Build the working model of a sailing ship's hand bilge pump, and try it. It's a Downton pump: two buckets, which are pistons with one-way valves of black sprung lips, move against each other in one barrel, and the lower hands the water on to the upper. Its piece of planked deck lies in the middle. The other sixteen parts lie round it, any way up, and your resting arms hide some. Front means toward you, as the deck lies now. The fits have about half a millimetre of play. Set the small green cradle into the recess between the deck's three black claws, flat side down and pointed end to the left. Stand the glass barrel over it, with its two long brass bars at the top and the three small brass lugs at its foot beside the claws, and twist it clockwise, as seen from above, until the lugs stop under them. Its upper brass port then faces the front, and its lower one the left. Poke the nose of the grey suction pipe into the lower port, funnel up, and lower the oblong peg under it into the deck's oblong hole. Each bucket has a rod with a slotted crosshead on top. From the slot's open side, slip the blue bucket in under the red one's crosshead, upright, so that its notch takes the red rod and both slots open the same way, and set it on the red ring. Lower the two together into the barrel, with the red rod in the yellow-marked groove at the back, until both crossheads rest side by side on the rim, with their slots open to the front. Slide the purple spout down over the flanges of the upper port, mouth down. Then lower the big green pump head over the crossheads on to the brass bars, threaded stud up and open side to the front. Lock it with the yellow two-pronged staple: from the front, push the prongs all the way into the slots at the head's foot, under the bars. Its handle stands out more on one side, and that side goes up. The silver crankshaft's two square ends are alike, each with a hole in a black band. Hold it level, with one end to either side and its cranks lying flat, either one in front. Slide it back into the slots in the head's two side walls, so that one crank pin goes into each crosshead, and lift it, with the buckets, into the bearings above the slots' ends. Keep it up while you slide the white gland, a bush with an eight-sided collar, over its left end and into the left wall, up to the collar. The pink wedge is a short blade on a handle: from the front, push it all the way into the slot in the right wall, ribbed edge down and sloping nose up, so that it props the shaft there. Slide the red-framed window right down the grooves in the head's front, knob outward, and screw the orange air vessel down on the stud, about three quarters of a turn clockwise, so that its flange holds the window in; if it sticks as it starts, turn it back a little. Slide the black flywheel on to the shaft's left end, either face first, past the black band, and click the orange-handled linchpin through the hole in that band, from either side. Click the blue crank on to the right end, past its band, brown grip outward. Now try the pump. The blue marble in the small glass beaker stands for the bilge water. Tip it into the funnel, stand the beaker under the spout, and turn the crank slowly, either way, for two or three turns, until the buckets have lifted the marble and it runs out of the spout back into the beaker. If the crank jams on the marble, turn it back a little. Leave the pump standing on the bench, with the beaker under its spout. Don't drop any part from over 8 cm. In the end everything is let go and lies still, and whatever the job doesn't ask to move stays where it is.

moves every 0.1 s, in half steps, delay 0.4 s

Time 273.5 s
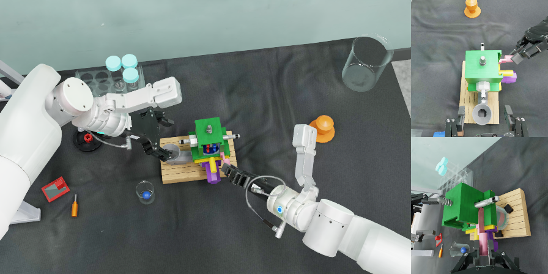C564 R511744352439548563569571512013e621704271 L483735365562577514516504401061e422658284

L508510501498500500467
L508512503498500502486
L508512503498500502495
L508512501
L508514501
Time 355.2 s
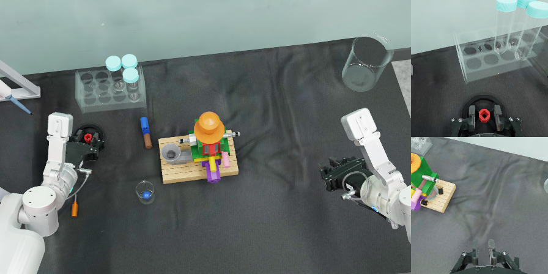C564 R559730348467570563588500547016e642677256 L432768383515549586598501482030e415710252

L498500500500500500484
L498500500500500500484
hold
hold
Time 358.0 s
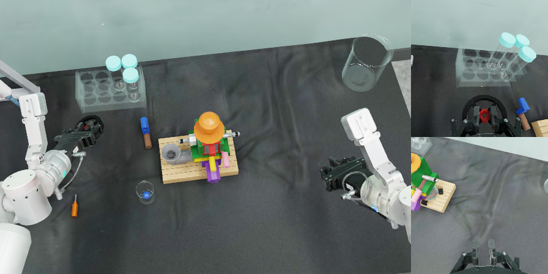C564 R559730348467570563588500547016e642677256 L436750380521554581594465500016e413709248

L529492483485486469490e509510497
L527490484485484471490
L531490485485484471490
L533492483485484471490
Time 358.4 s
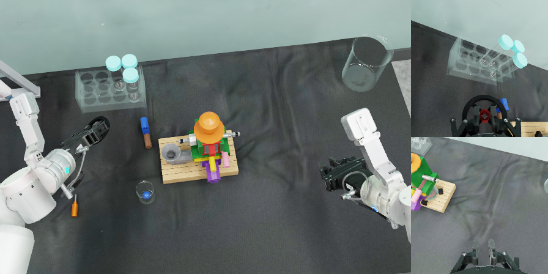C564 R559730348467570563588500547016e642677256 L442747377525558578582445515016e415712247

L533492483485482469490
L533494485483482469490
L535496486483482471490
L535494486482482473490
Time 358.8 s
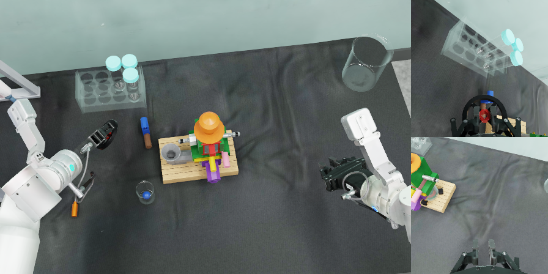C564 R559730348467570563588500547016e642677256 L447745373528561574567432531016e419715247

L537496484483482471490e518514501
L539496486483480471490e522514504
L539498486482480473490
L545496487482482473490
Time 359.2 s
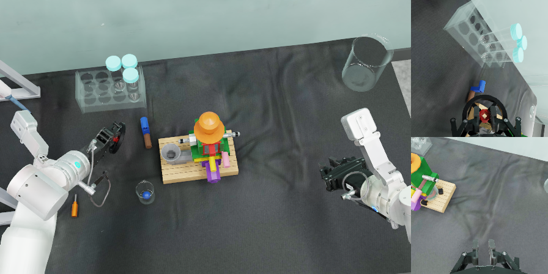C564 R559730348467570563588500547016e642677256 L453744370532564570546425548016e423719248

L543496487480482472490
L546496490480482474490
L550494492482480475490
L553494497484482477490
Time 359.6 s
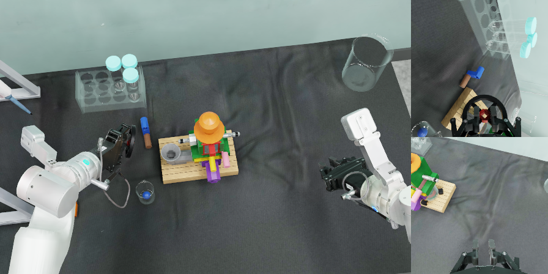C564 R559730348467570563588500547016e642677256 L461743367535567566523426563016e428722249

L549496498487486480490
L540496501489490484490
L529498499491494490490
L522498502497496495490
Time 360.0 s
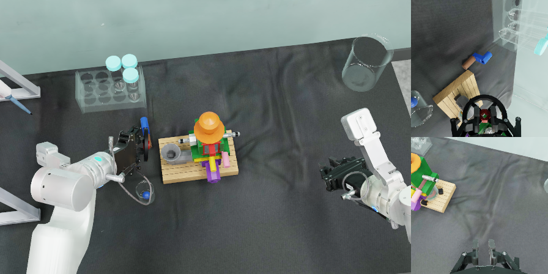C564 R559730348467570563588500547016e642677256 L469743365538569561501434575016e435724251

L522502502
L522500502498498498490
L520500503
L520500503
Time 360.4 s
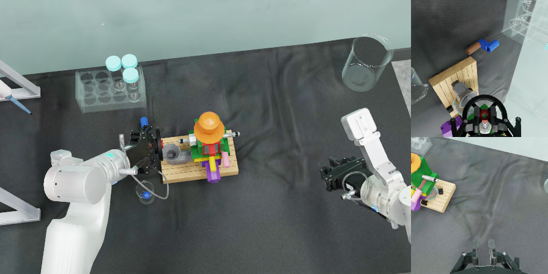C564 R559730348467570563588500547016e642677256 L475742365540570560491438578016e439725253

L520500503498500498490
L516500503
L510502502
L506504499
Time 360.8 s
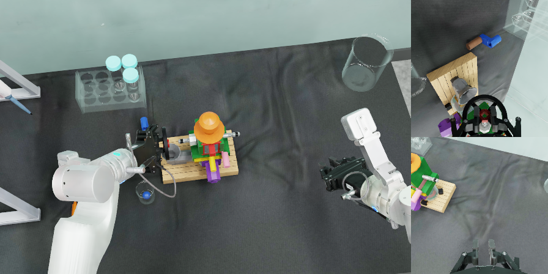C564 R559730348467570563588500547016e642677256 L478742365540570559490439578016e441726254

L504504501
L504502501
Le492496501
Le492496501
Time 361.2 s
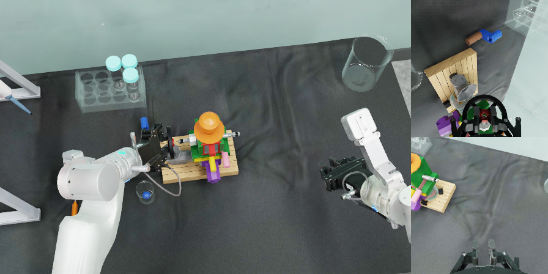C564 R559730348467570563588500547016e642677256 L480742366540570559490439579016e442726255

hold
hold
hold
hold
L504500501506500499490
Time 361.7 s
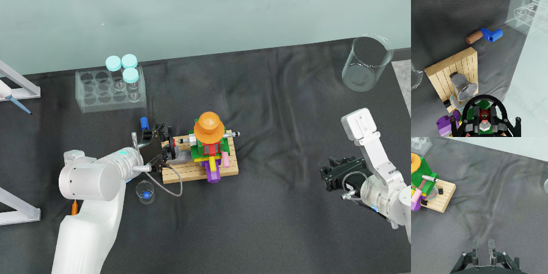C564 R559730348467570563588500547016e642677256 L480742366540570559490439579016e441726254

L506500503512502500490
L509504497506502501490
L509504497
L510502500
L508500499
L506498501
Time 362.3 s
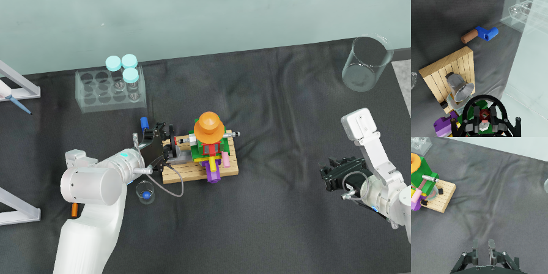C564 R559730348467570563588500547016e642677256 L481742367540567562490436576016e441726253

L506498501
L508500501
L508500499
L506500501
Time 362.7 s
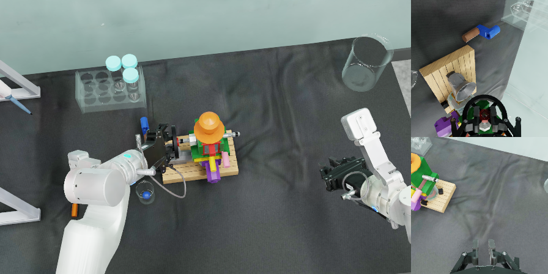C564 R559730348467570563588500547016e642677256 L482742366540567562490436576016e442726253

L504500501
hold
hold
hold
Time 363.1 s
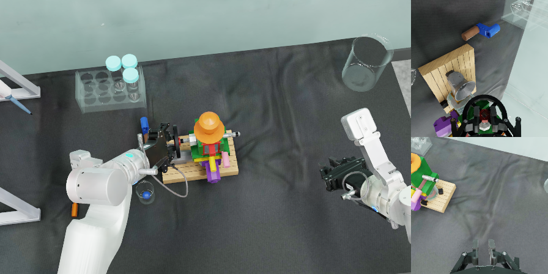C564 R559730348467570563588500547016e642677256 L483742367540567562490436576016e442727253

hold
L500500500506502501490
L498500500510502502490
L494502497506500501490
L494500497
L496500499
hold
L498500500
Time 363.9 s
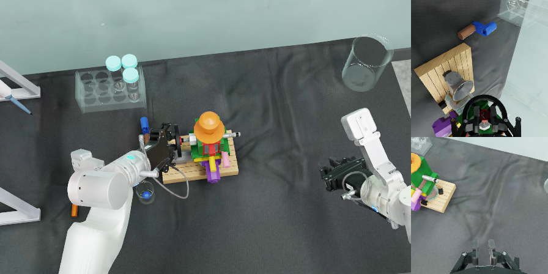C564 R559730348467570563588500547016e642677256 L484742367541565564491433573016e442727252

L498500502
L500498502
L500498500
hold
L502498498
L502500498
L502502498
L502504498
L504502501
L504502501
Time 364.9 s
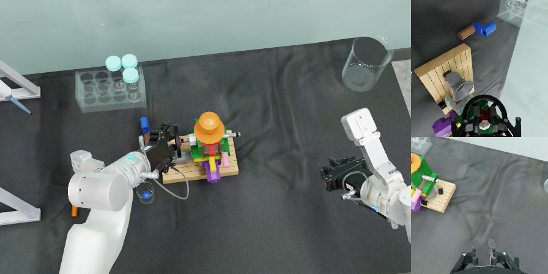C564 R559730348467570563588500547016e642677256 L484742367540565565491432573016e442727252

L504500501
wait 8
L506500499
L512500500
L516500501
L516500501
L514500500
L512500500
L510500502
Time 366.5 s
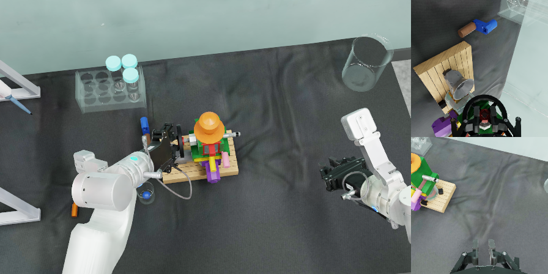C564 R559730348467570563588500547016e642677256 L486742367540565565491433573016e443727252

L510500502
L506500501
hold
hold
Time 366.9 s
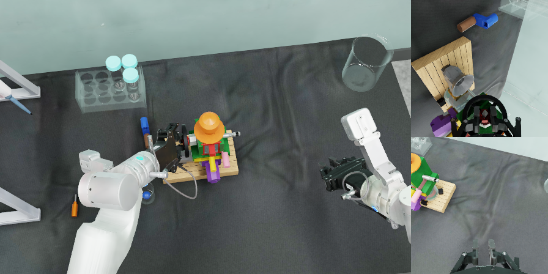C564 R559730348467570563588500547016e642677256 L488742367540565565491432573016e444728253

hold
L502500500500498500514
L502500498500498500509
L502500498500500500507
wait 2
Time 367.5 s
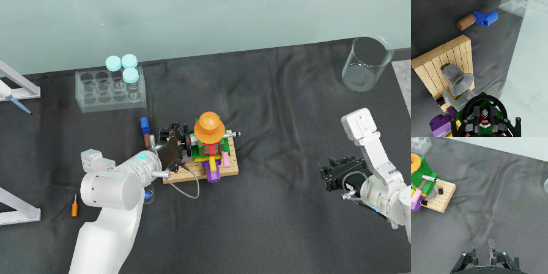C564 R559730348467570563588500547016e642677256 L489742367540565565490433573017e445728253

hold
L488486486
L480474472
L475464467503500505500
L474464463505502507500
L465470457511508516500
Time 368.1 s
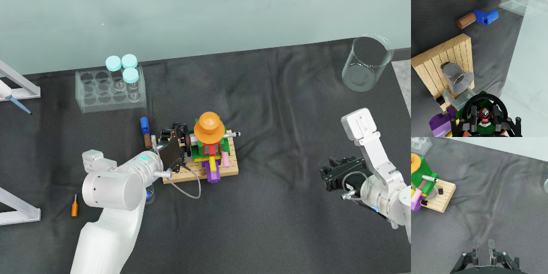C564 R559730348467570563588500547016e642677256 L489742366540565565491433573025e444728252

L455478452518514525500e429486451
L450494451519516532500e421478442
L450504451519516534500
L452514451517516533500
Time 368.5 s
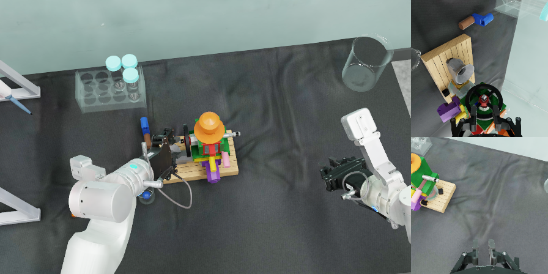C564 R559730348467570563588500547016e642677256 L484734359538564566496429570025e438727247

L449516455515514533500
L447520456515514533500
L447520456515516533500
L447526456512514535500
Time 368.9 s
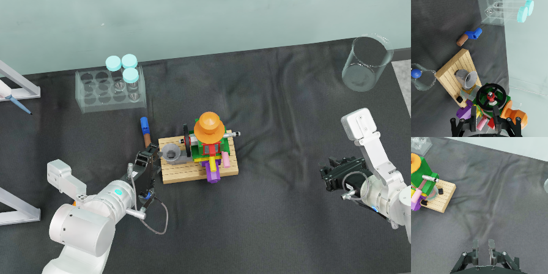C564 R559730348467570563588500547016e642677256 L474734350532562571521422559025e425723235

L448528459512514535500
L452530459512514535500e449438443
L448532461512514535500e450434447
L450534461510514536500
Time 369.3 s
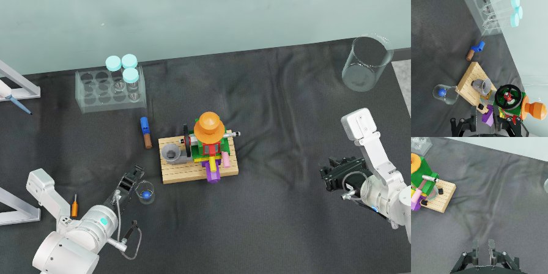C564 R559730348467570563588500547016e642677256 L463737342525560576545424546025e415716222

L450536461508514536500
L453534466508514536500
L451536467508512536500
L452536470508512534500
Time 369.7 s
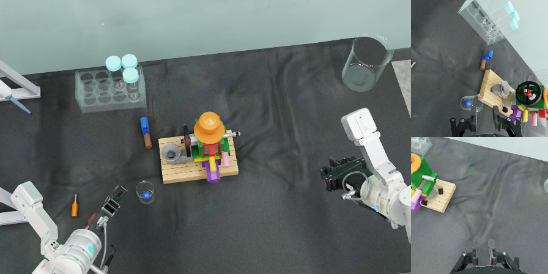C564 R559730348467570563588500547016e642677256 L453742335518558580567433533025e407705212

L452538472506512536500
L453540476506512536500
L455538480506512536500
L456544484504510535500e486474510
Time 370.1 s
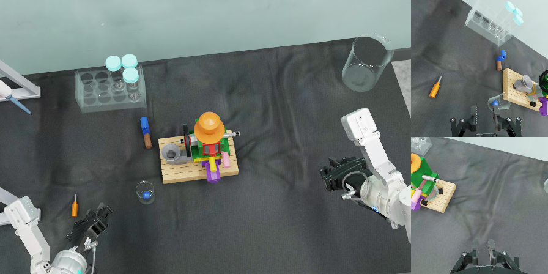C564 R559730348467570563588500547016e642677256 L444748330512555583584451521025e403696206

L459542491506510538500e489484514
L469540503504510535500
L478534512504508527500
L483524515503506521500
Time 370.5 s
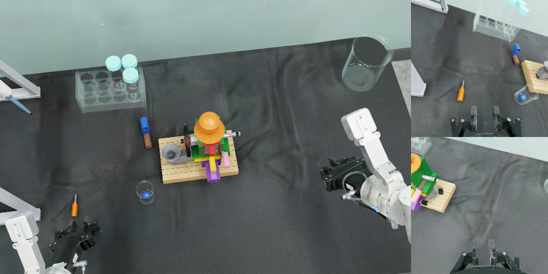C564 R559730348467570563588500547016e642677256 L435755326504553585596473511025e400690205

L490514510502504513500
L496508513
L497508516502500502500
L499508516501500504500
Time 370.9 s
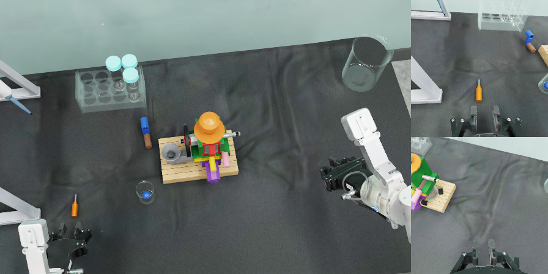C564 R559730348467570563588500547016e642677256 L430762327499551586600494504025e400691207

L500508514
L500508514500500502500
L498506514501502504500
L500506514
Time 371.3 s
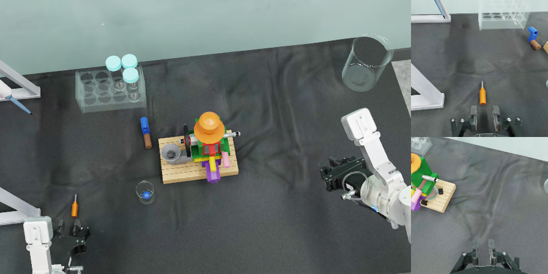C564 R559730348467570563588500547016e642677256 L429764330498550587600498503025e401694208

L501504508
hold
hold
hold
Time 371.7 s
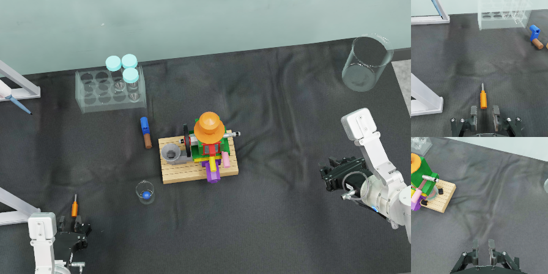C564 R559730348467570563588500547016e642677256 L429765332498550587600500503025e402697209

L500504514498498500500
L498510524
L498504522
L499506518
L499508516
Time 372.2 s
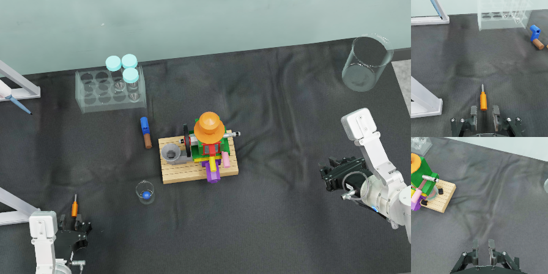C564 R559730348467570563588500547016e642677256 L429766333498550586600500503025e403698210

L499508516
L500504510
L500504510
L500506510
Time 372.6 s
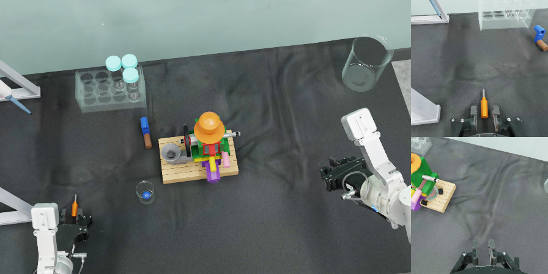C564 R559730348467570563588500547016e642677256 L428768337497550586600500503025e404701212

L500506512
L500506512
L501502508
hold
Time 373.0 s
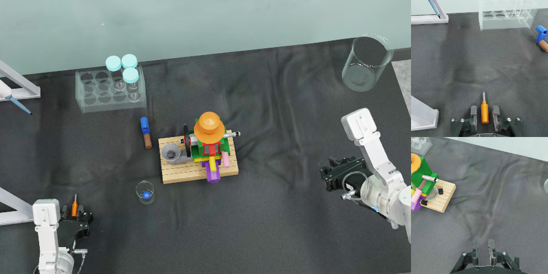C564 R559730348467570563588500547016e642677256 L428769339497550586600500503025e405703214

hold
hold
L500500500500500500475
L500500500500500500475
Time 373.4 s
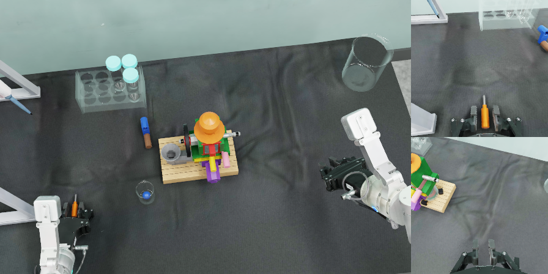C564 R559730348467570563588500547016e642677256 L428769341497550586600500503025e406705215

L500500500500500500486
L500500500500500500491
L500500500500500500491
L500500500500500500491
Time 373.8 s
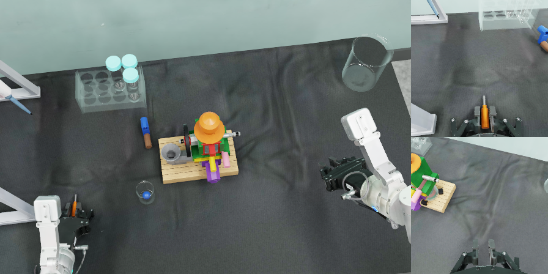C564 R559730348467570563588500547016e642677256 L428769341497550586600500503009e406705215

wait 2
L500488500
L500476500
L498466500
L498468500
L498480500
L498492500
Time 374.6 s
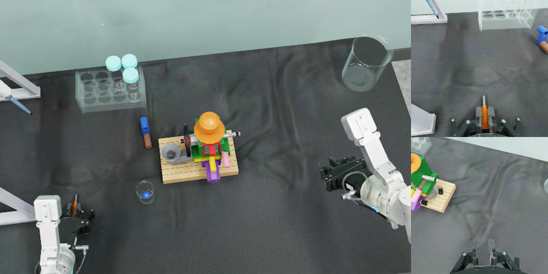C564 R559730348467570563588500547016e642677256 L429767341497551586600500503010e405704215

hold
hold
L502476498501498492491
L508452499505496483491
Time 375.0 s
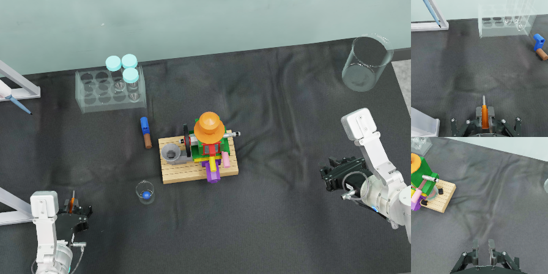C564 R559730348467570563588500547016e642677256 L429764341497550586600500503010e404701214

L522444502510494475491
L536450500511494469491
L547462496510494465491
L551466497510494463491
L555474497508494463491
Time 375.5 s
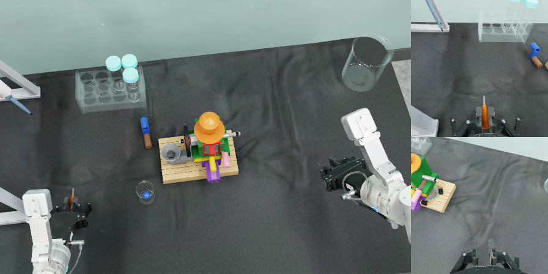C564 R559730348467570563588500547016e642677256 L430756341500548588599489506010e403700213

L557476500508494463491e515520492
L559478500508496463491e517522495
L563482499508498463491
L563484501506498463491
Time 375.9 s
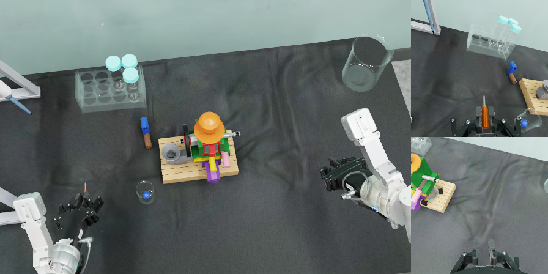C564 R559730348467570563588500547016e642677256 L440750340507541591593464509010e406703209

L563488499504498462491
L562486503506498463491
L564486503507498461491
L562488504505500460491e530530505
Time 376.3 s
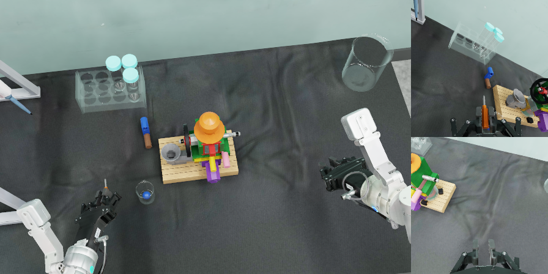C564 R559730348467570563588500547016e642677256 L452746340515533593580440509010e411708208

L560492506502500462491e527526509
L557492510502500464491
L559492510502502462491
L555492513502502462491
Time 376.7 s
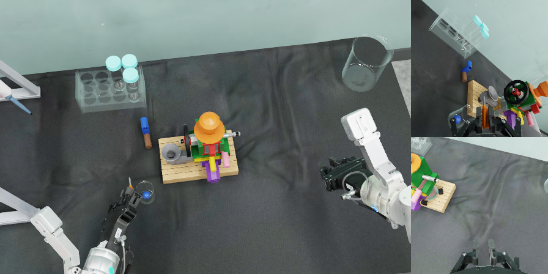C564 R559730348467570563588500547016e642677256 L465743340522525594560420507010e417715207

L554494517500502464491
L551496523500504464491
L548494526500504462491
L533498534499504467491
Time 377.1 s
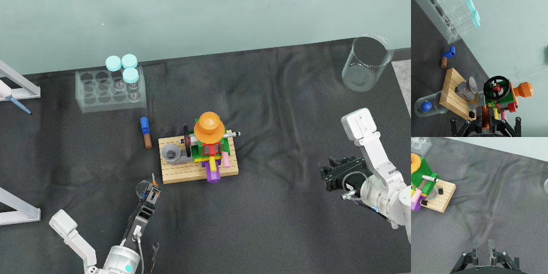C564 R559730348467570563588500547016e642677256 L476742342529517594537407505010e424721209

L524498537500504474491e516516537
L512498535499504480491e510510536
L510500522500502488491
L503498521501500494491
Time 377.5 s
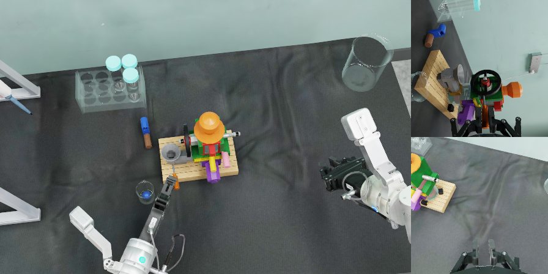C564 R559730348467570563588500547016e642677256 L486741347535509593512401505010e431726213

L499498520
L497498520501500496491
L497500518
L497500518
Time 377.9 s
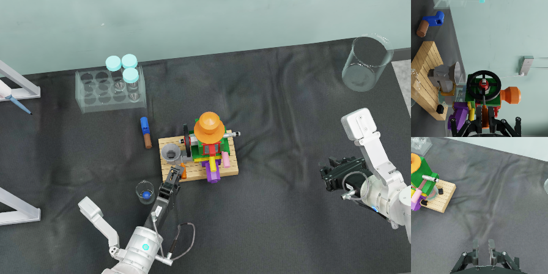C564 R559730348467570563588500547016e642677256 L487741352538506593502400505010e433728218

L497498518
L498498514500500498491
L499498508
L499498504
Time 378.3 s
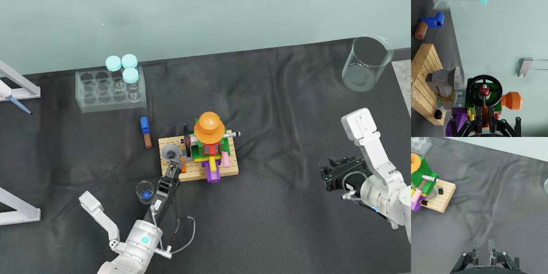C564 R559730348467570563588500547016e642677256 L487741355538505592500400505010e434729220

hold
hold
L503500505504500499491
L507502505510500500491
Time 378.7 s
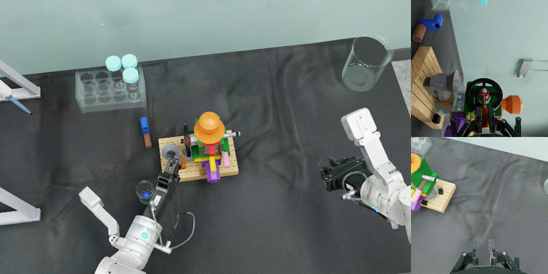C564 R559730348467570563588500547016e642677256 L487741357538505592500400505010e435729222

L507506505506502501491
L505506507
L501500508
L501500506
L501502504
L501502506
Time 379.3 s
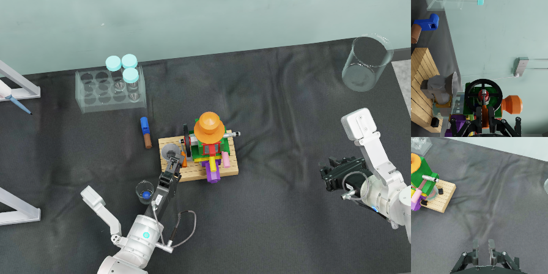C564 R559730348467570563588500547016e642677256 L488741358538501592500400501010e436730223

L501502508
L499500508
L499500504
hold
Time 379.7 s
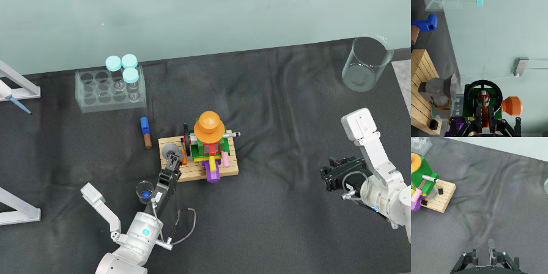C564 R559730348467570563588500547016e642677256 L488741359539501592500400501010e436730224

hold
hold
L498500500500502502491
L496500497498506502491
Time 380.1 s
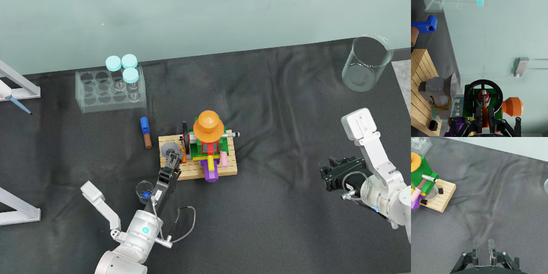C564 R559730348467570563588500547016e642677256 L487741360539501592500400501010e435730225

hold
L496496499
L498496502
L497498504
L497498504
L498498502
